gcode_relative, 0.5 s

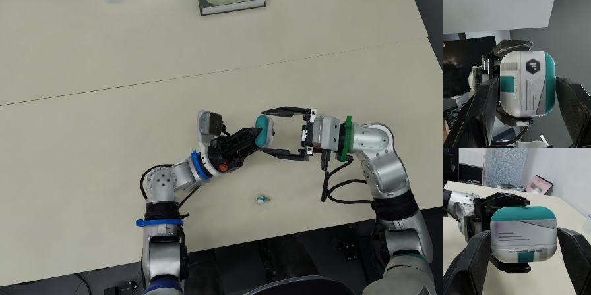R 298 -59 193, 32 95 -4, 92 -30 24, 54. L 297 -53 193, 14 -84 52, -9 51 85, 45. Camera 132 39 763, 26 -3 -96, -21 -98 -2

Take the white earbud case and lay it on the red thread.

T1 G91 G1 X-1.5 Y1.8 Z1.3 A0.1 B-0.1 C0.3 S12.3
T2 G91 G1 X0.0 Y-1.7 Z-0.4 A0.2 B0.0 C0.2 S81.2
